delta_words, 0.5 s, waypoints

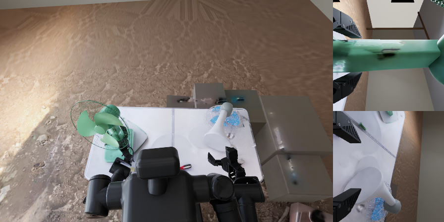R 280 1090 443, -27 58 77, 94 1 33, 108. L -394 1173 642, -56 -8 82, 83 2 56, 86. Camera 1304, -1 83 56, 100 2 0

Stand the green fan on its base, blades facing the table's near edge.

L left 1 up 4 away 6 tipaway 1 ccw 9 close 41
